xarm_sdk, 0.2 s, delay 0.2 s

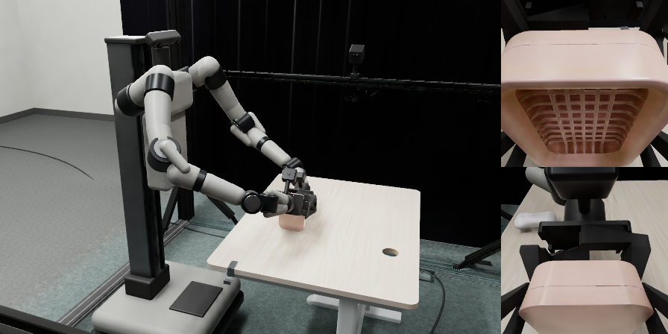R 482 -55 101, 1 94 -35, 100 -1 -1, 89. L 482 -47 54, 0 -94 -34, -100 1 0, 85. Camera 817 -1391 724, -32 88 -34, 94 34 0
right.set_servo_cartesian([482.0, -54.7, 100.7, -179.0, -69.6, 88.6])
right.set_gripper_position(838)
left.set_servo_cartesian([482.3, -47.0, 53.5, -179.2, -70.3, -91.1])
left.set_gripper_position(806)

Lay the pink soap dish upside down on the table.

right.set_servo_cartesian([481.9, -54.6, 95.7, -180.1, -69.8, 90.1])
left.set_servo_cartesian([481.3, -46.1, 51.7, -180.3, -70.0, -90.1])
left.set_gripper_position(752)
